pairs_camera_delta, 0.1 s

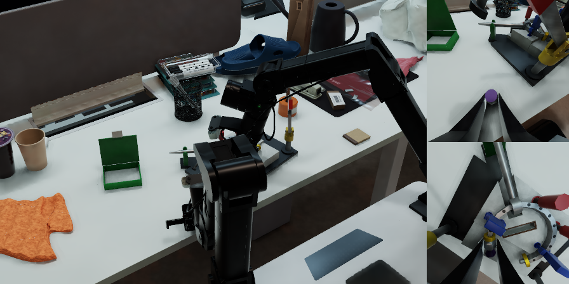R 72 41 1389, -22 75 62, 19 -59 78, 20. L -32 164 1292, -17 -6 98, 98 -13 16, 21. Camera 918, 0 -80 -60

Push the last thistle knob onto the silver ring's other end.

R: rotation rx=+0.0 ry=+0.1 rz=+0.1 grip=-11 | L: position x=+0 y=-16 z=-11 rotation rx=+0.2 ry=+0.0 rz=+0.0 grip=-11
